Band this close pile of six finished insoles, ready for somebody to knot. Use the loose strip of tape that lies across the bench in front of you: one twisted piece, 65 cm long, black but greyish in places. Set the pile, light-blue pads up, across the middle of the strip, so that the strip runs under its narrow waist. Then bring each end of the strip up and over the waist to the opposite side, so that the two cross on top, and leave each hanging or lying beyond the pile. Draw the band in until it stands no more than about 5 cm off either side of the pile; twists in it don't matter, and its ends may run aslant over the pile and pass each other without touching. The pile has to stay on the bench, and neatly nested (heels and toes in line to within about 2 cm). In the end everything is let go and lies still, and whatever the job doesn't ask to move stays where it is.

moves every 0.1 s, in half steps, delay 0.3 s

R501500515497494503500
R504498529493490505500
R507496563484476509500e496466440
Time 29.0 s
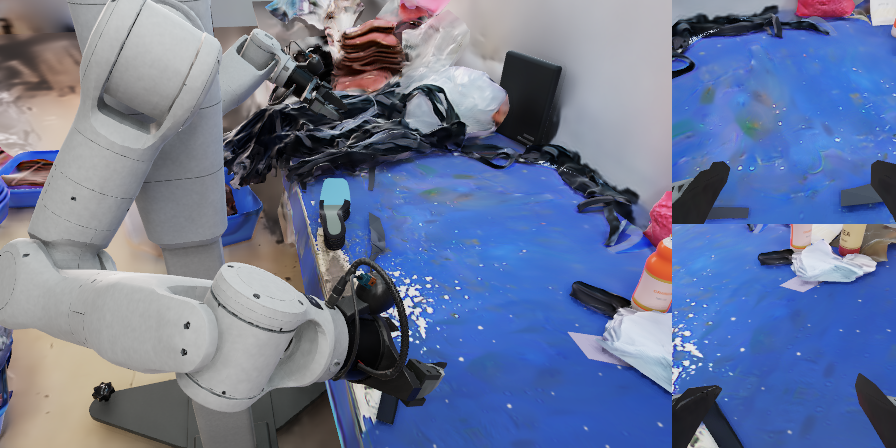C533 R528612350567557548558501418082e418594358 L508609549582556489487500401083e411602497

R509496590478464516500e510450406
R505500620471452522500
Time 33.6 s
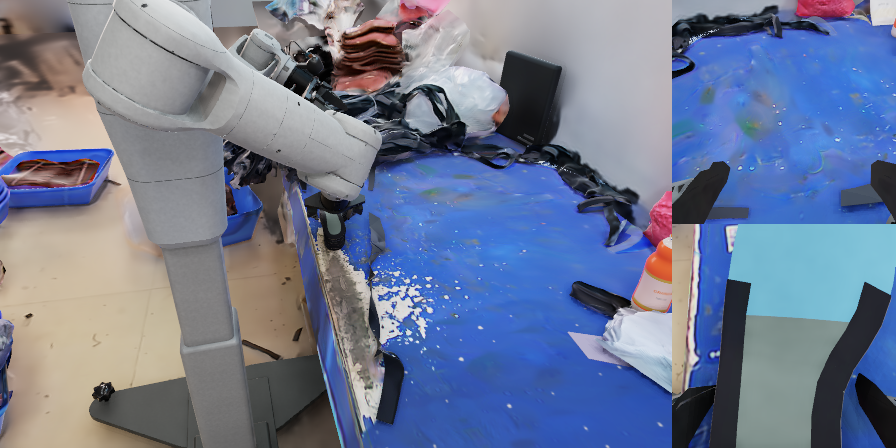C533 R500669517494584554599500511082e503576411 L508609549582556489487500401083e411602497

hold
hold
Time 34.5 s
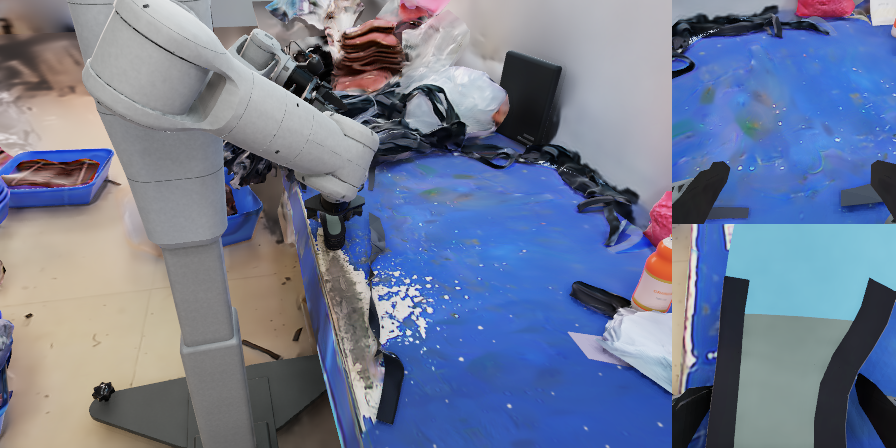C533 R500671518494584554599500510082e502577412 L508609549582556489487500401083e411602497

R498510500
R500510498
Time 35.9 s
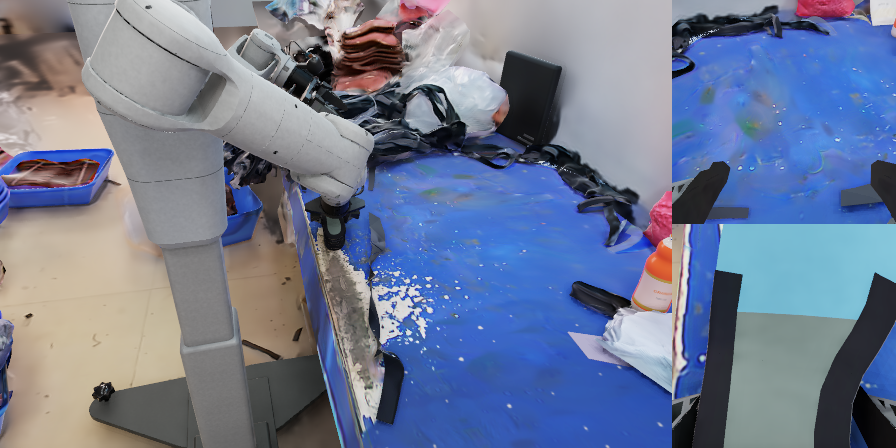C533 R500673519494583555599500510066e501578413 L508609549582556489487500401083e411602497

R500500500500500500476
R500486498
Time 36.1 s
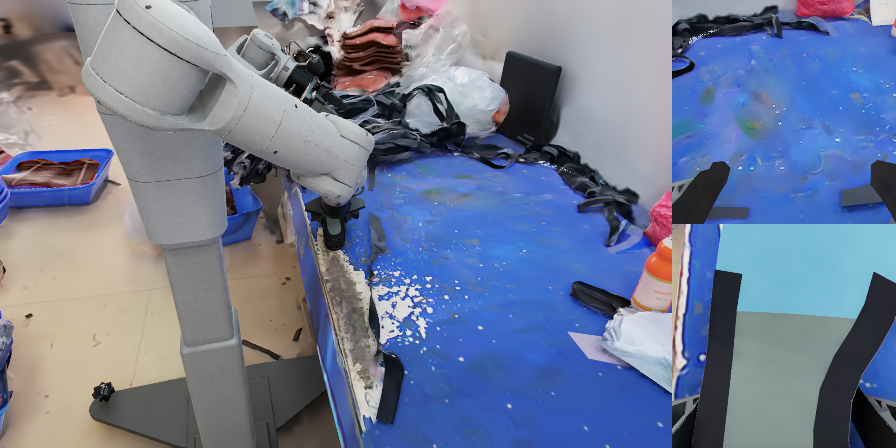C533 R500673518494583555599500510065e501578413 L508609549582556489487500401083e411602497

R501470494
R509442488500506500490
R515422479502512498490
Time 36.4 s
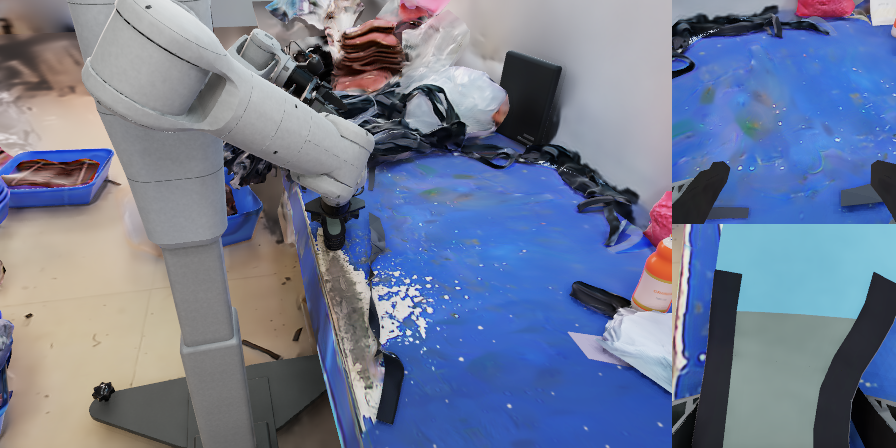C533 R500673518494584555599500510065e501578413 L508609549582556489487500401083e411602497

R523440448504532499490
R532468419504552501490
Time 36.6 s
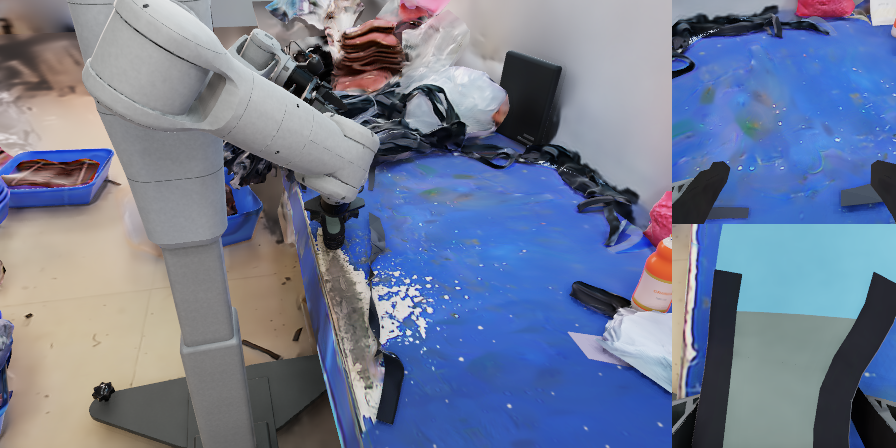C533 R500670516495584554600500509065e503577410 L508609549582556489487500401083e411602497

R524490405501560504490e454578390
R521490410503562503490e434580406
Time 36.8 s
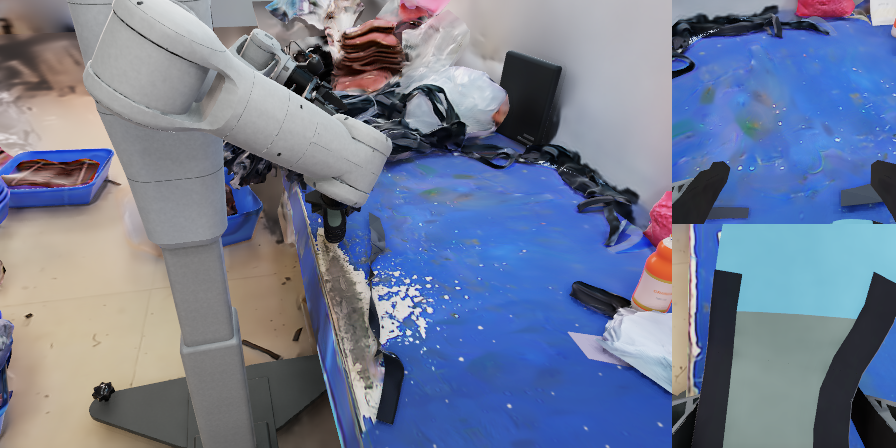C533 R503663512500584554600499501065e507577403 L508609549582556489487500401083e411602497

R518492414505564505490
R525492411503566503490
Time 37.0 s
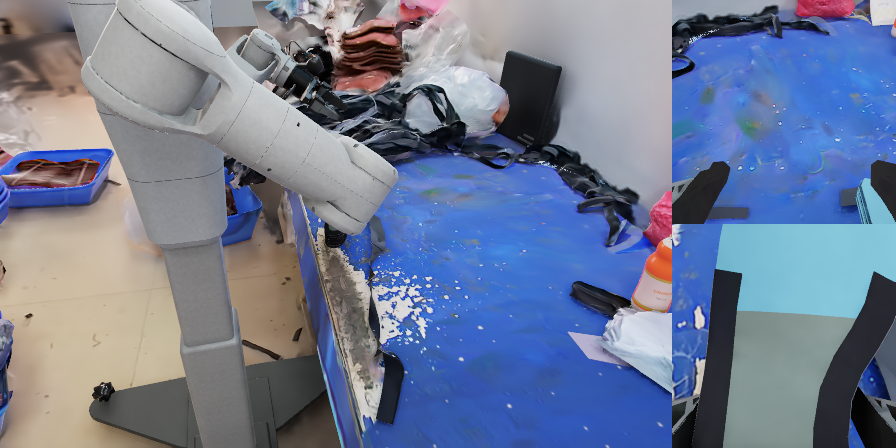C533 R508661502513584553598498480065e505582392 L508609549582556489487500401083e411602497

R527494412502566502490
R525496411502564502490
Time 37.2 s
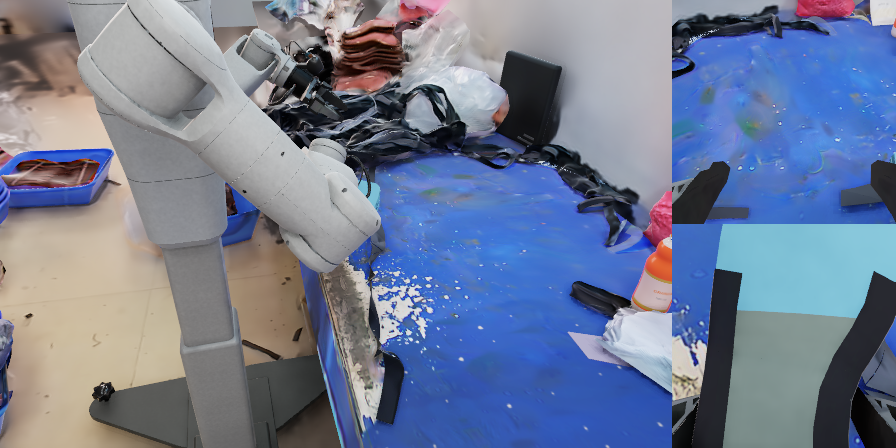C533 R511661492524584548590498457065e499590382 L508609549582556489487500401083e411602497

R529496410502564500490e427534468
R530496408502564500490e425532476
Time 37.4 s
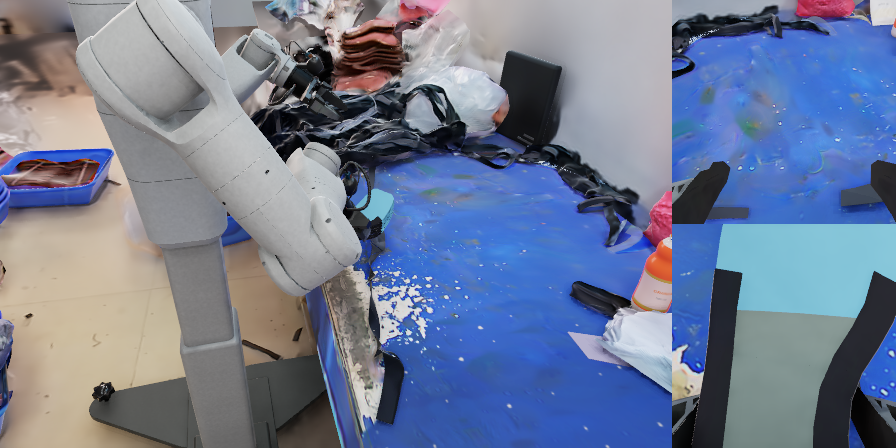C533 R514661482536584541577499436065e492594376 L508609549582556489487500401083e411602497

R531498404502566502490
R536498399502566502490
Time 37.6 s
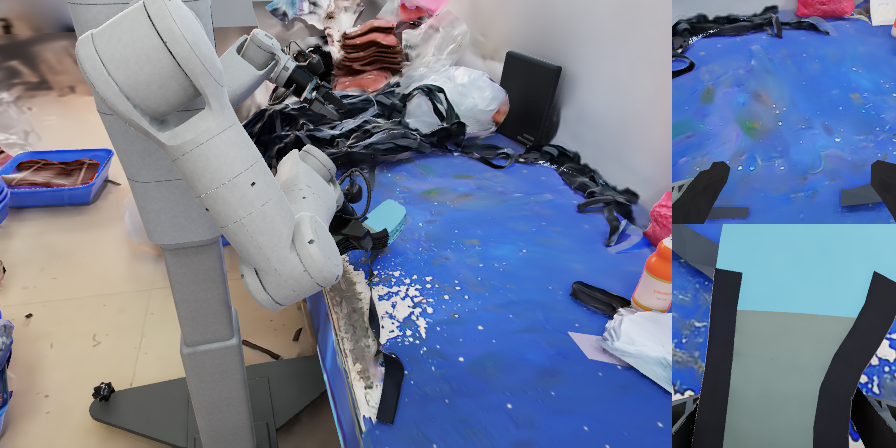C533 R518660472545584531559499420065e486598372 L508609549582556489487500401083e411602497

R535500403502554500490
R532506407500544500490e445512480
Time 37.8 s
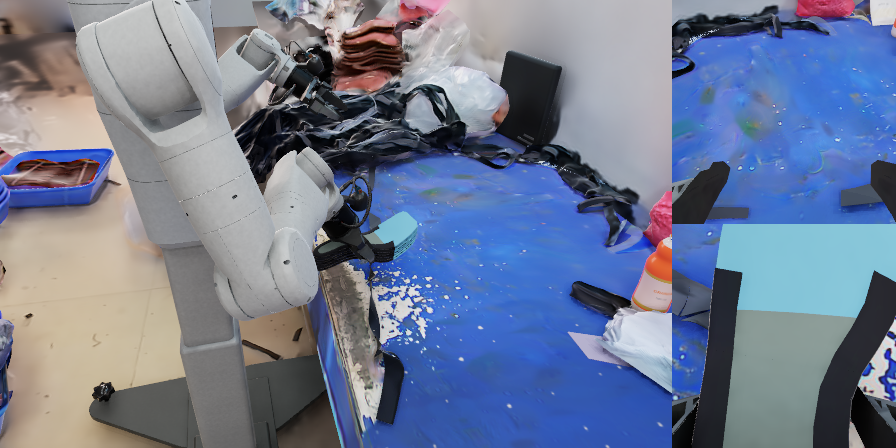C533 R521660462551584520538499408065e479601370 L508609549582556489487500401083e411602497

R525508432500524500490e451510481
R511514457502508500490
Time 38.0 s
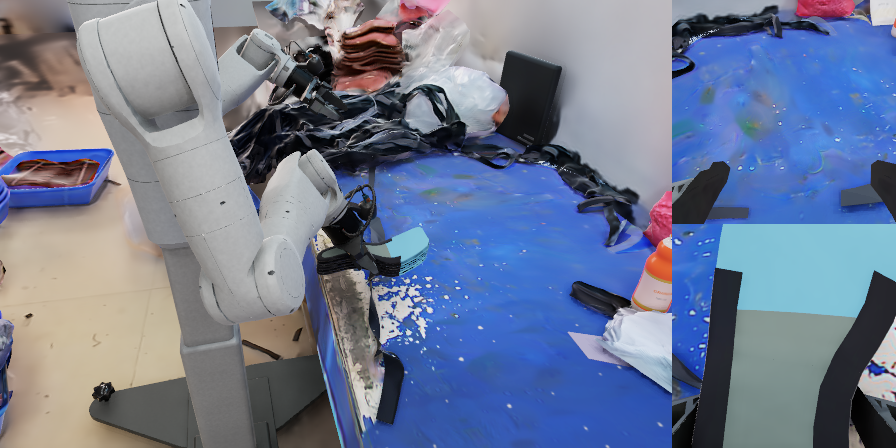C533 R525660451553584508516499401065e474602368 L508609549582556489487500401083e411602497

R508506481
R505498495
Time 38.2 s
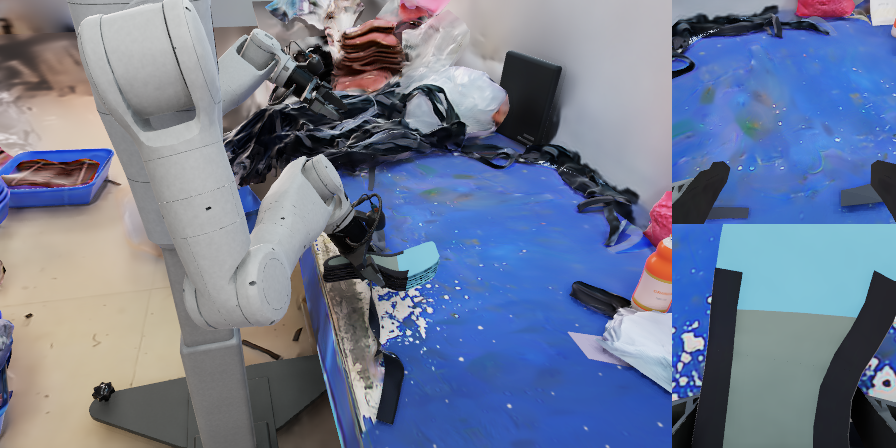C533 R528661442554584501504499400065e470603366 L508609549582556489487500401083e411602497

R504496501
R504496501
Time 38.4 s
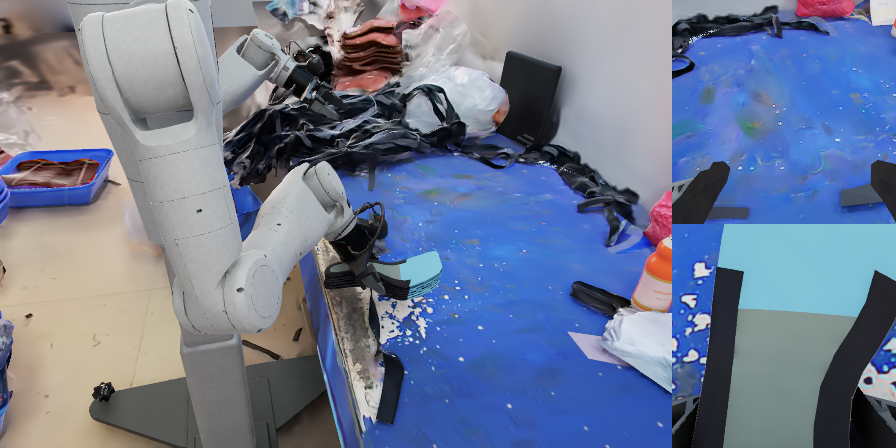C533 R529663439554584501502500400065e468603364 L508609549582556489487500401083e411602497

R504496501
R504496501
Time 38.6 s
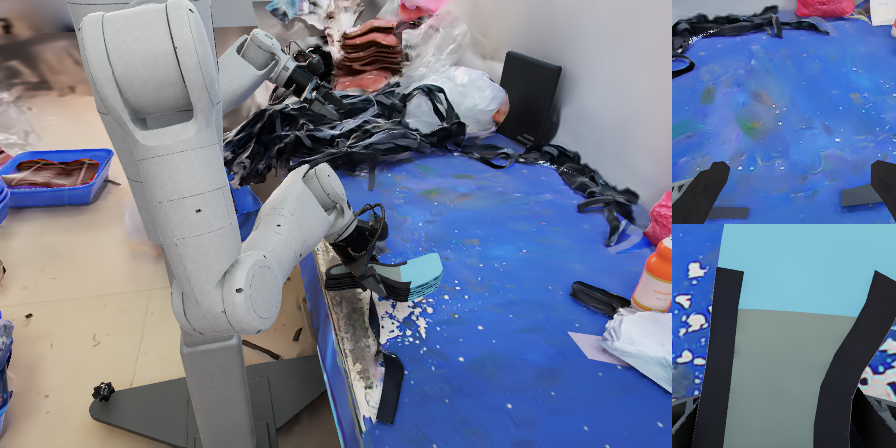C533 R529663438554584501502500400065e468603364 L508609549582556489487500401083e411602497

R504496501
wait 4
R500510500
R500522498
R499536496
R497542493e480506508
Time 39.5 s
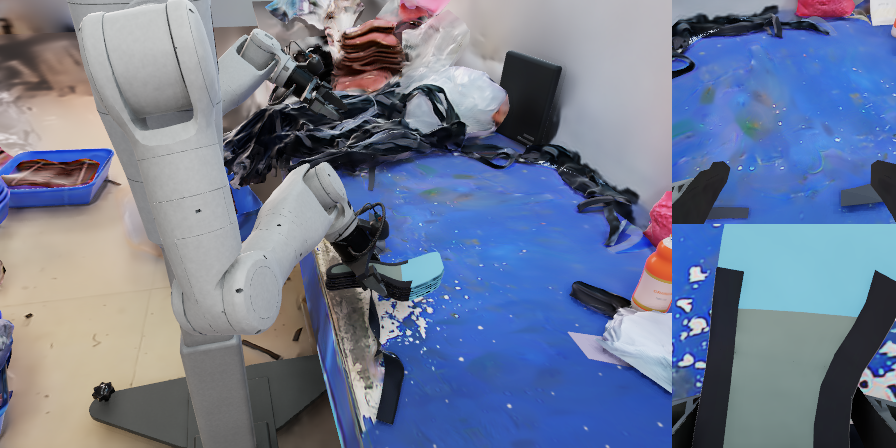C533 R529663439555584501502500400065e468603364 L508609549582556489487500401083e411602497

R495534495e478508510
R493526494
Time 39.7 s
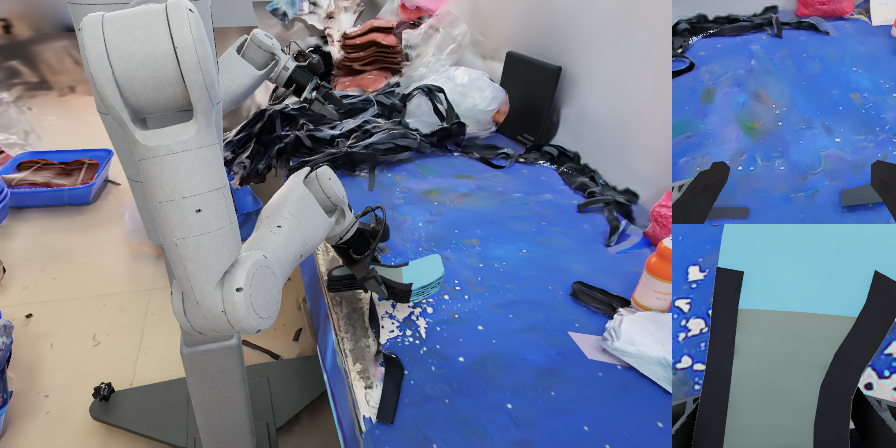C533 R530665439555583501501501400065e467603364 L508609549582556489487500401083e411602497

R498520498
R498520498
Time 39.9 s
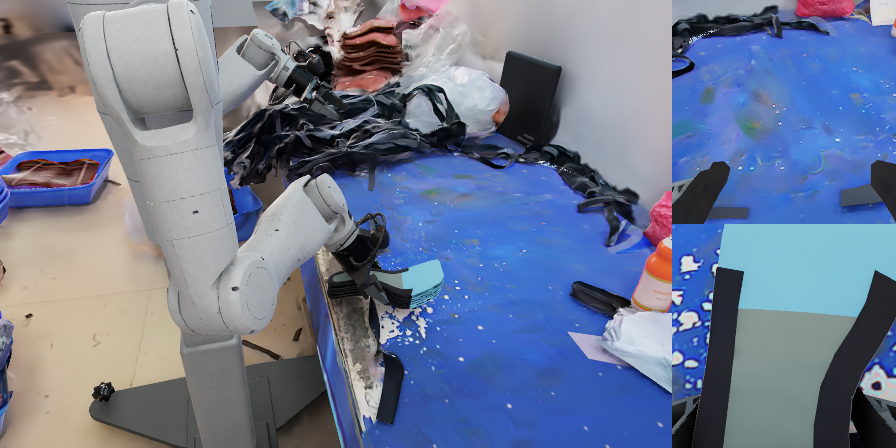C533 R530668438555583501502500400065e466603364 L508609549582556489487500401083e411602497

R497514497498500502514
R496506499500500502512
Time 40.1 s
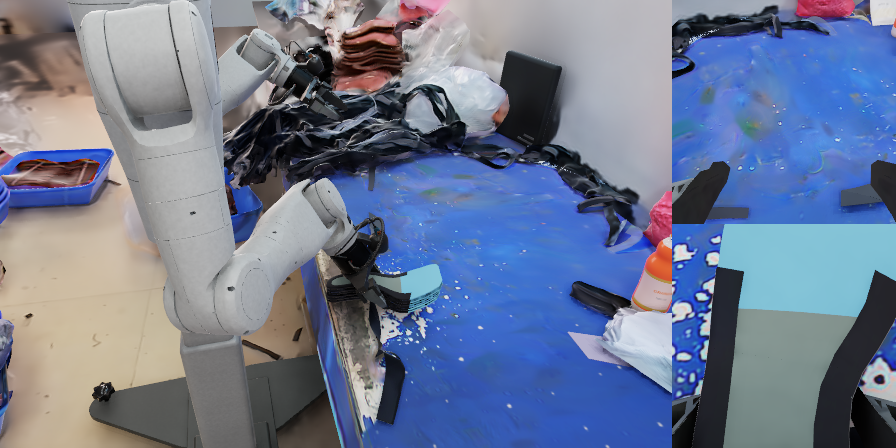C533 R530670438555583501501500400065e465604365 L508609549582556489487500401083e411602497

R498502500500500502509
hold
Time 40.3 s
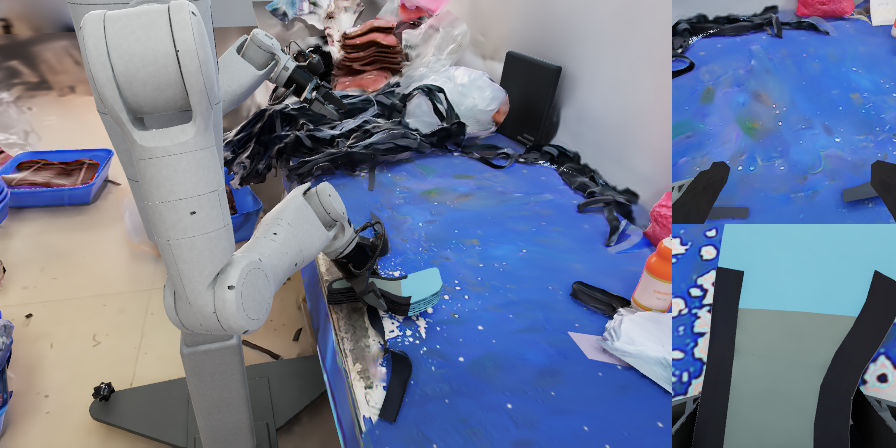C533 R529672438555584501501500400066e465604365 L508609549582556489487500401083e411602497

hold
hold
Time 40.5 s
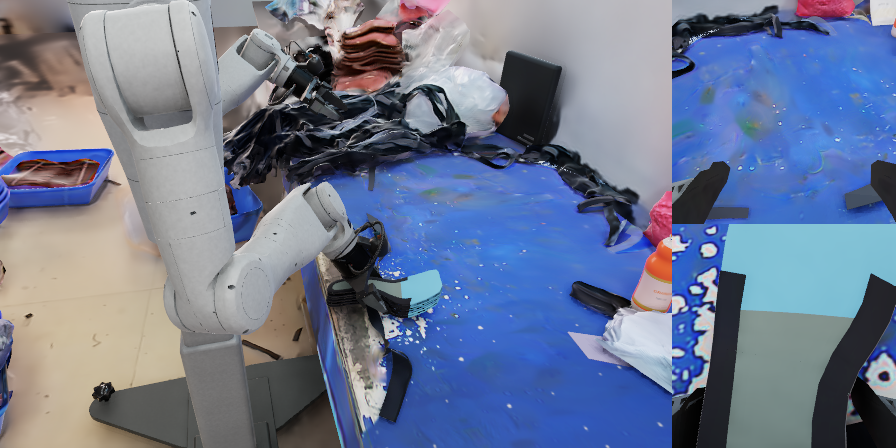C533 R529672438555584501501500400075e465604365 L508609549582556489487500401083e411602497

hold
hold
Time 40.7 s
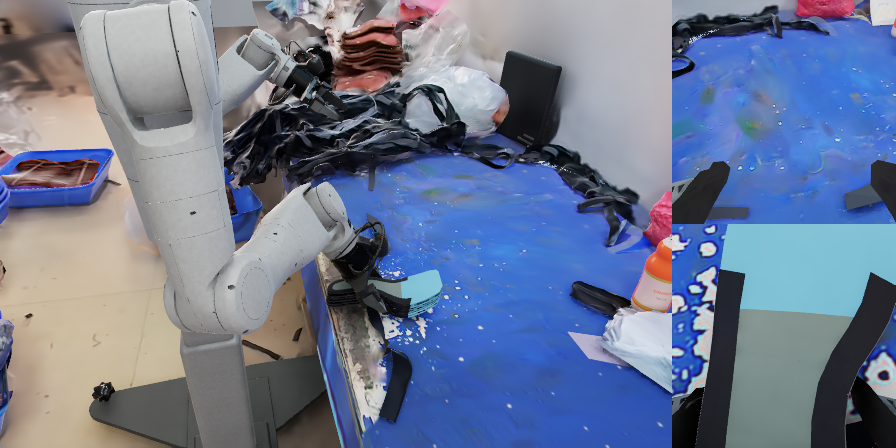C533 R529672438554584501501500400076e465604365 L508609549582556489487500401083e411602497

hold
hold
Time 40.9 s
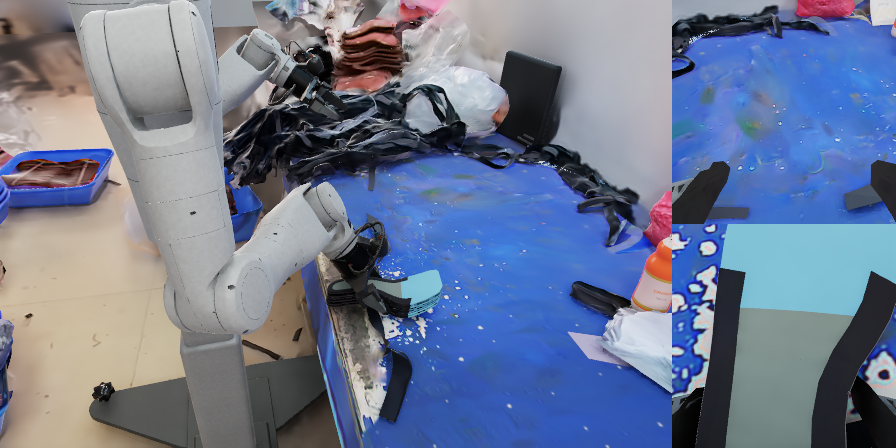C533 R529672438554584501501500400076e465604365 L508609549582556489487500401083e411602497

hold
R498488500 L503508495503506503500
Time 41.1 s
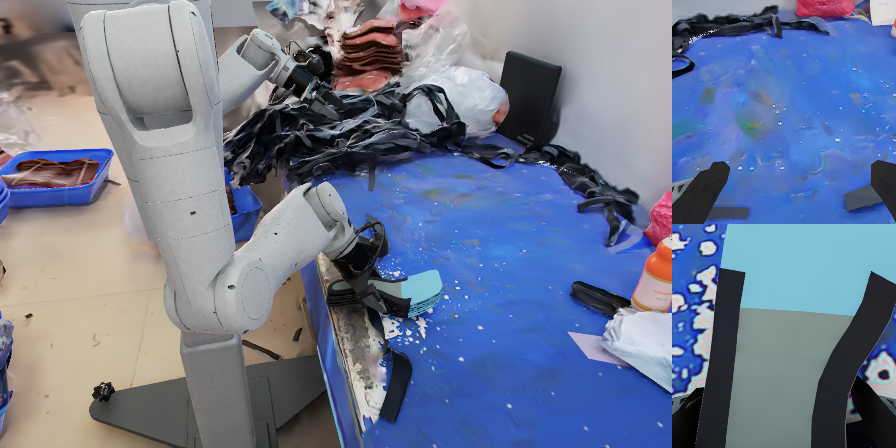C533 R529672438554584501501500400076e465604365 L508609549582556489487500401083e411602497

R496476499 L506514489505512505500
R491444502 L514532474510524512500e472476547
R485420501 L520544465515536515500e467464569
R483410482500488502500e463498474 L522562456522548523493
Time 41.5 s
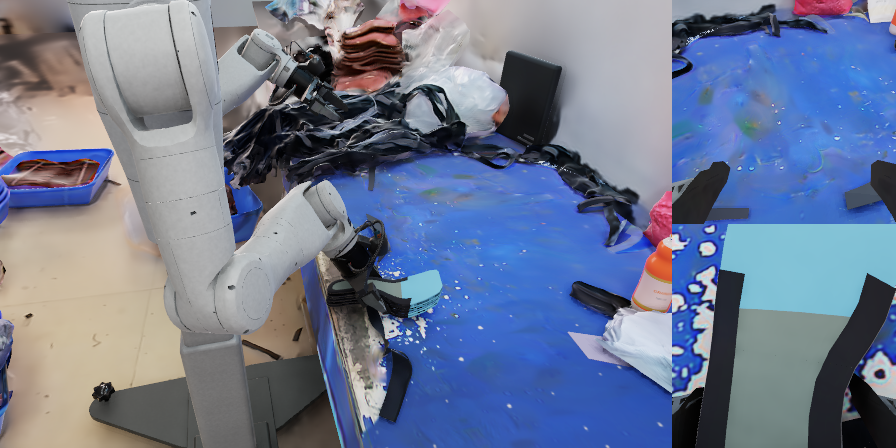C533 R529671438554584500501499400076e465604365 L509610549582557487484501401083e410601499

R483412457499476504500e456490450 L527568452525554528493
R488448412496460509500 L529564449527558528494e523442601
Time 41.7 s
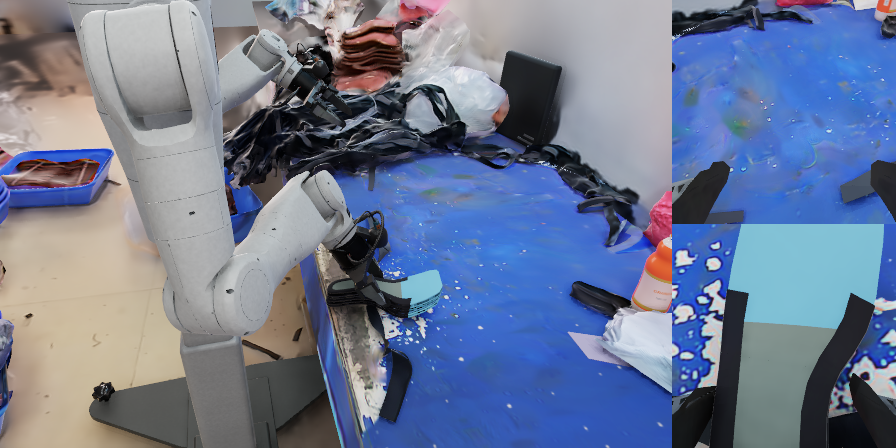C533 R528664438554584500501499400076e464604364 L511613546578560482474505404083e409599504

R496480385491444512500 L530562453527560526500e537434604
R502492367488440510495 L526564456529560527495
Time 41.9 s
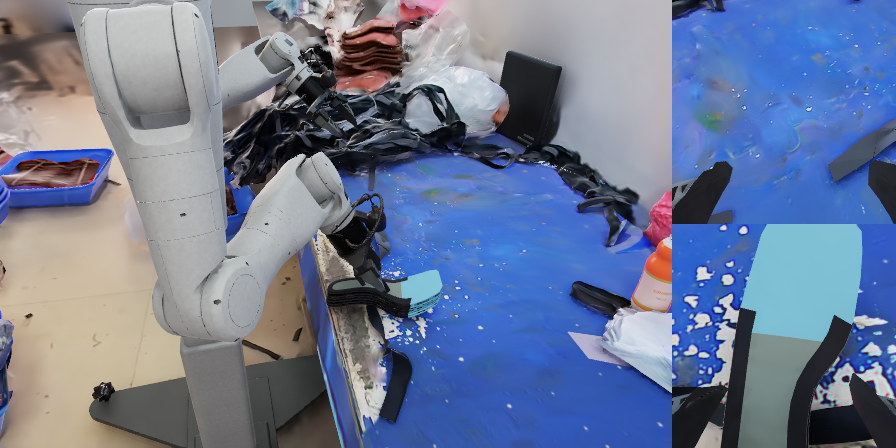C533 R526655435553585503509498400076e461602360 L513620541568569474456509411079e408594512

R499492369487436512495 L530560457527558526500
R498494367485436513500 L536556455526558524495e601458552
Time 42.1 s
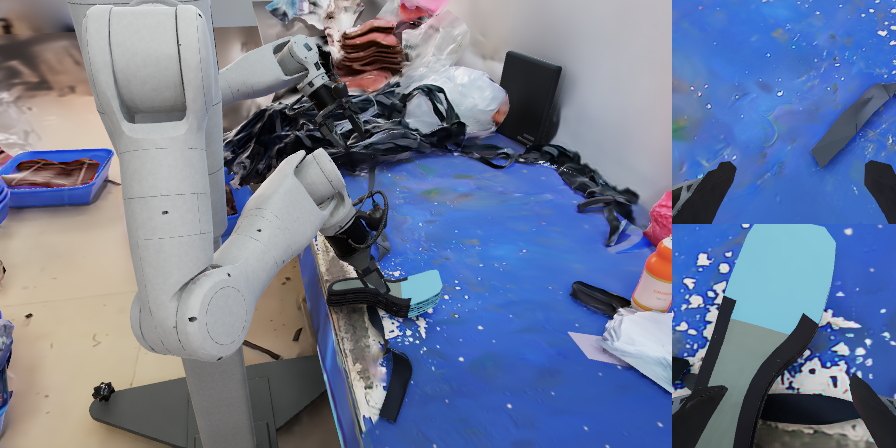C533 R525651426547587511527497404076e461596347 L516627535554577467437512424076e411589521

R502492365485436511500 L540556455528556522500e611464534
R503494364485436511500e525328448 L536548467526548520500
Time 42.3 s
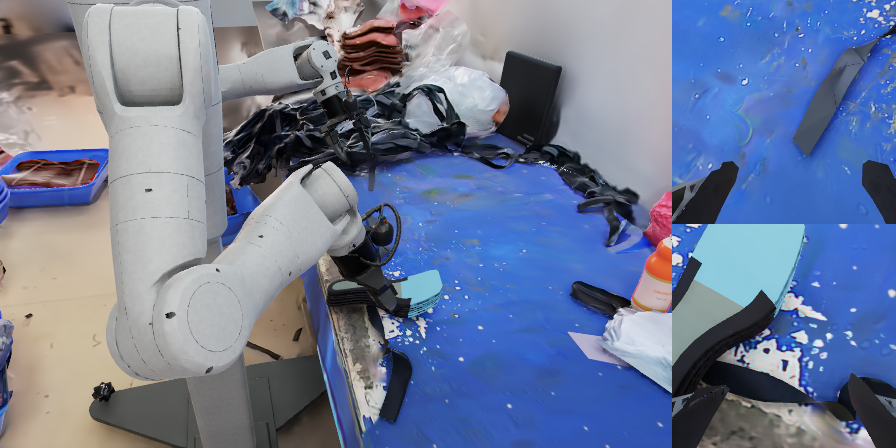C533 R524651413540590518549496413073e465582330 L518634530538585465420511441073e418584529

R498498354485432515500e515352470 L536536465519542516500
R497498360485438515495e505388485 L529522471510528510500
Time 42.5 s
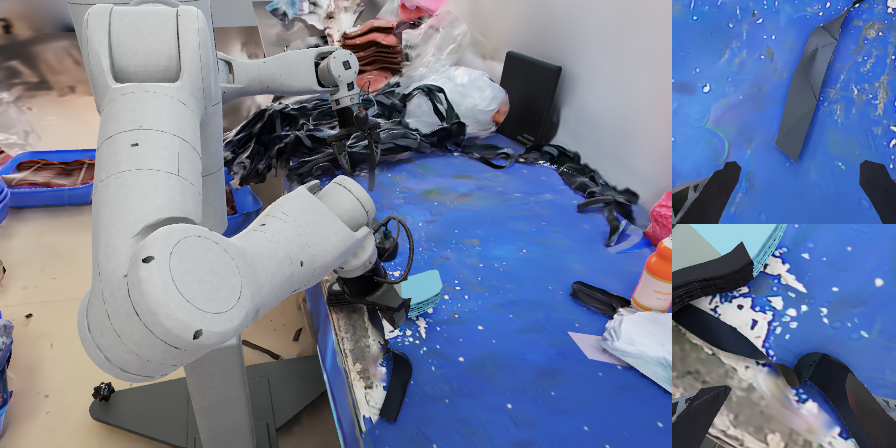C533 R524650401531592523568496427072e469564319 L521642525522592467409508460070e428581533

R498496367485444513495e499420494 L521514478507518506500e544480503
R502498404490464508500 L510506492503508503500e523472515
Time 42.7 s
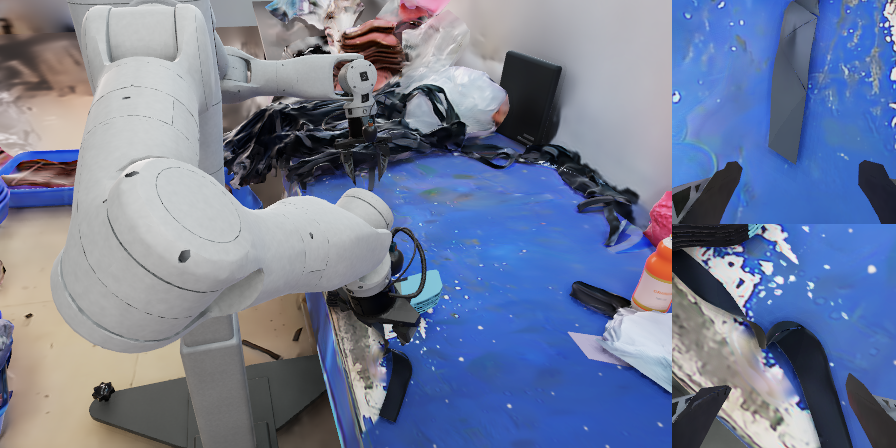C533 R524650390522594526582496443072e471549315 L524647522510596473403503477070e438580534

R503500449495484503500 L503498505
R498502481498494502500 L502498509
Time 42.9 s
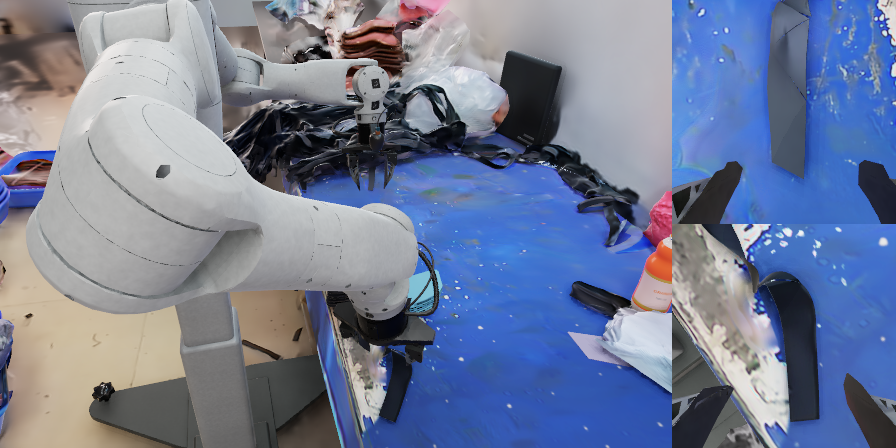C533 R523650377512596525593498463068e471540313 L526649518504597475401501486070e445580532

R497502493
hold
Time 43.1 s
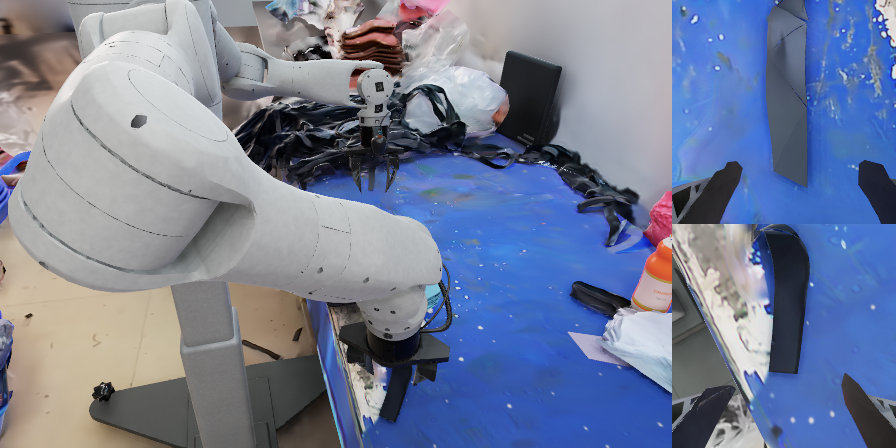C533 R524649369507597524596499474067e471536313 L527650517503597475401500488070e447577534

hold
hold
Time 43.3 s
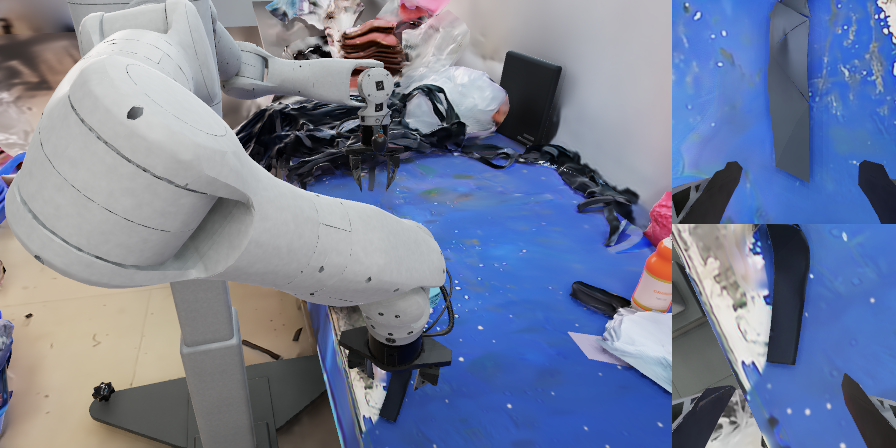C533 R524649367507597523597499475067e471535313 L527650518503597476401500488070e447577534

R499514506498502502500 L502510490504498501500
R499526512495506503500 L502522480506498501500
R503552525491514504489 L505548456510498500500
R507572534487520505489 L506568442516496501500e523516480
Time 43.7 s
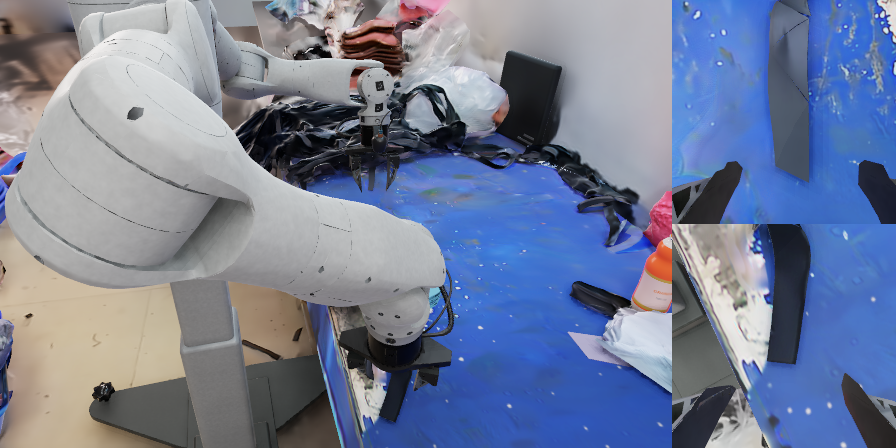C533 R524650367506597522597500475067e471536313 L527650518503597477401500487070e447577534

R504574531493512505494 L501576449509498504500e523514478
R503570515498504502500 L501572476
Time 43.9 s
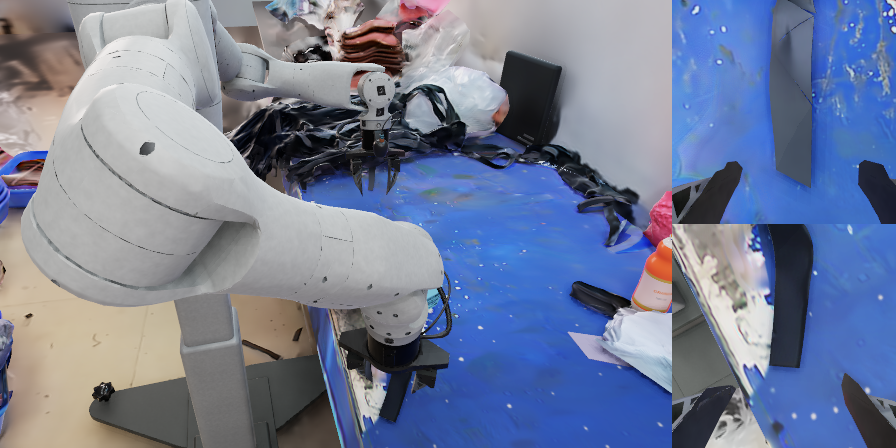C533 R523654368506598519596500471064e472542314 L528653516503598480401500486070e448578533

R500554500 L501554494
R500536500 L497538493
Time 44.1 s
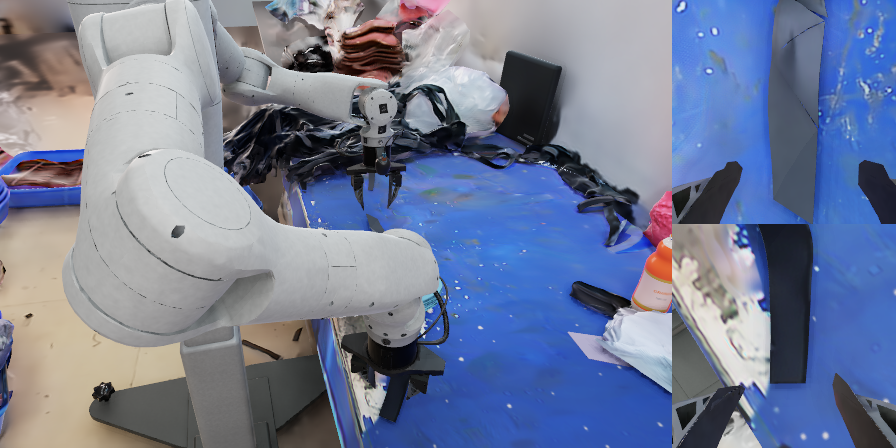C533 R524662372505599514594501465057e473552316 L528661510503599485401500484070e449580530

R502516498 L498520498
R502504500 L497508497
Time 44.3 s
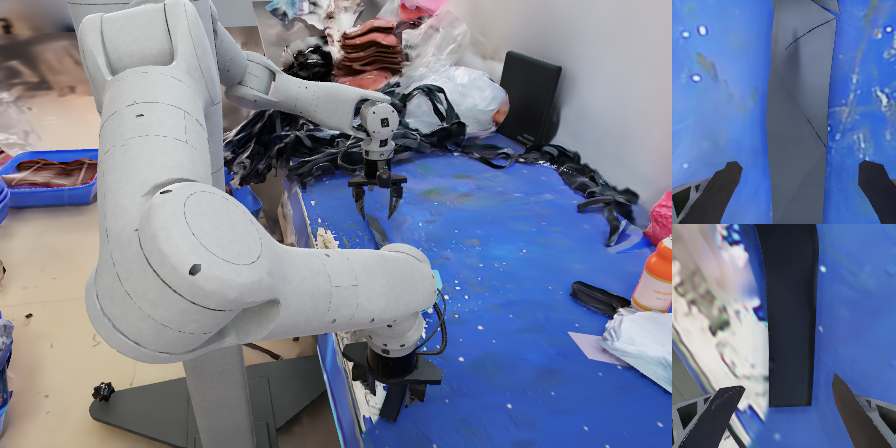C533 R524668373504599513593501464056e473559318 L529668509503599486401500484070e451582528

hold
hold
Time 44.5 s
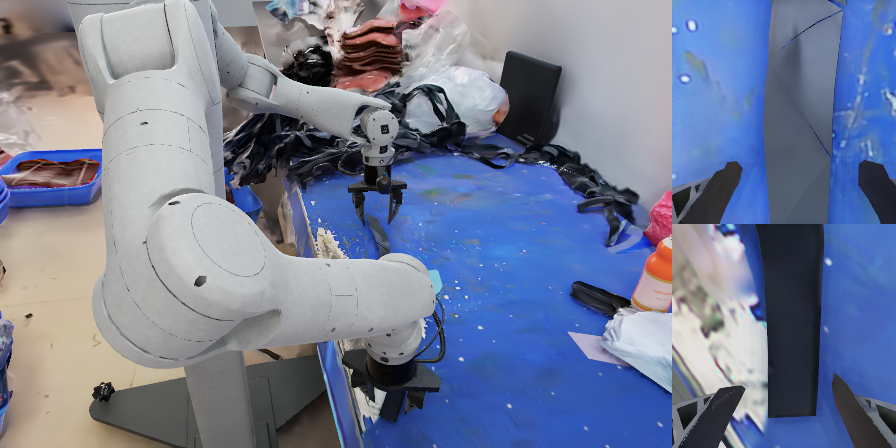C533 R524671373504599513593501464056e474561319 L529671509502599486401500484070e452583527

hold
hold
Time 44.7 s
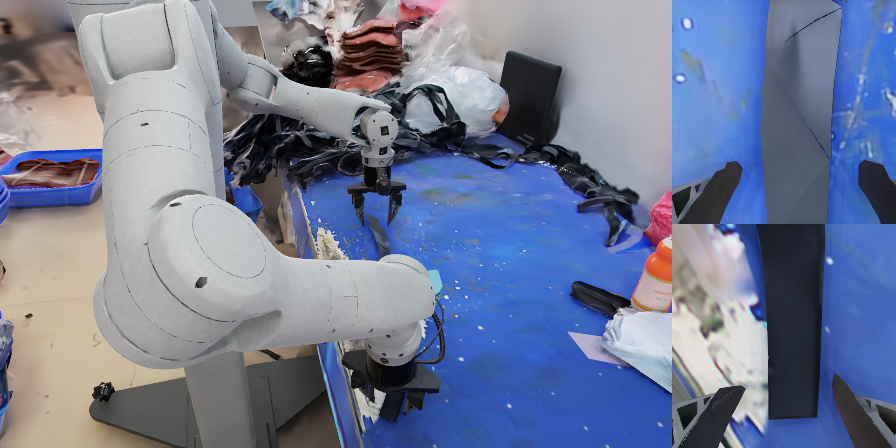C533 R524672373504599513593501464056e474561319 L528671509502599486401500484070e452583527

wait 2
R500504500 L500502498
R500506500 L500506498
R500508500 L500508500
R500508500 L500508500
R500506500 L500508500
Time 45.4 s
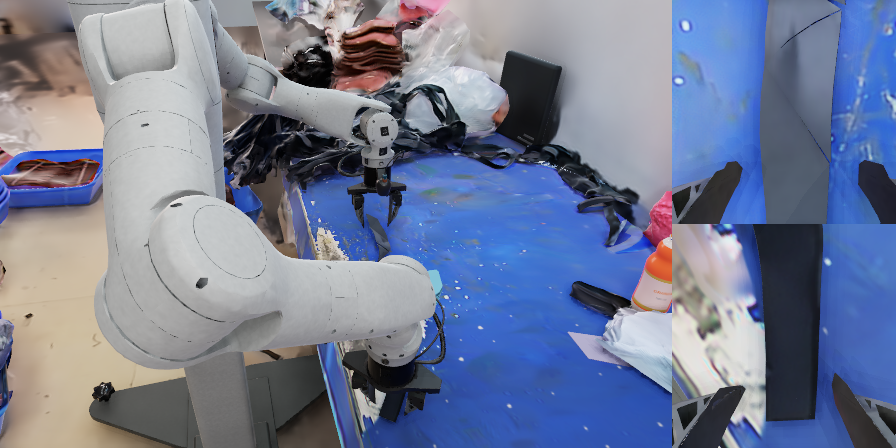C533 R524672373504599513593501464056e474561319 L528672509502599486401500484070e452583527

R500506498 L500508500
R500508498 L500508502
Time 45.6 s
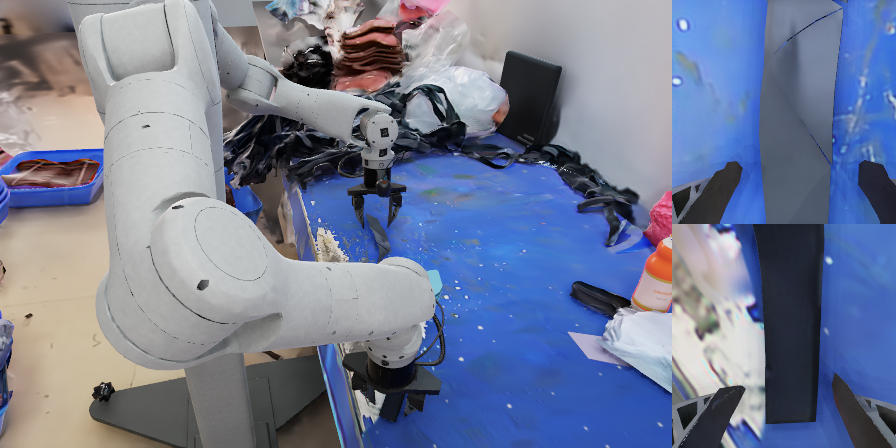C533 R524673373504599513593501464056e474562319 L528672509502599486401500484070e452583526

R500500500 L500500500
R500500500 L500500500
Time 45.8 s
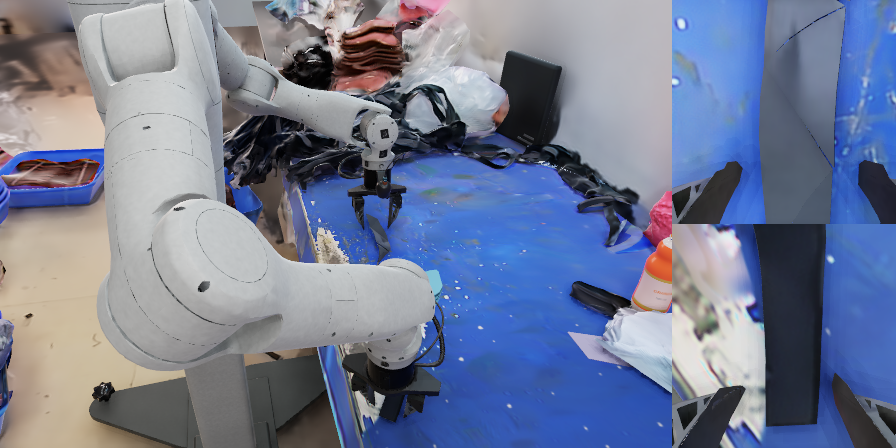C533 R524673373504599513593501464056e474562320 L529673508502599486401500484070e452583526

R498496500
R498496500
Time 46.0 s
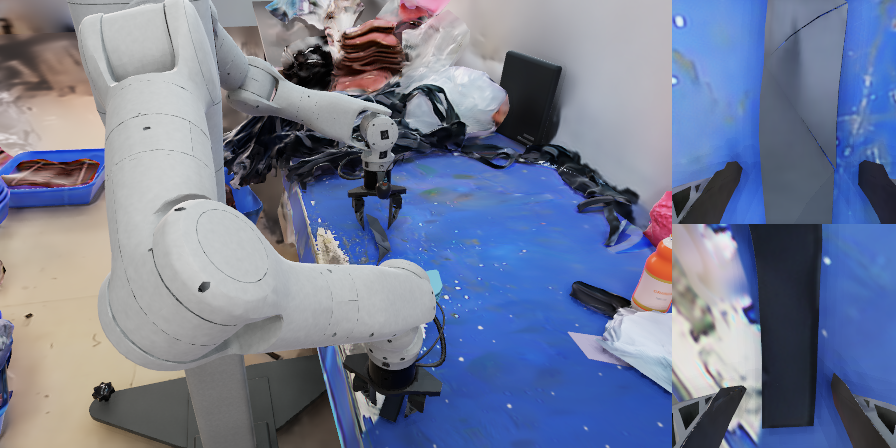C533 R525673373505599514593500464055e474562320 L529674509502599486401500484070e452584526

hold
hold
hold
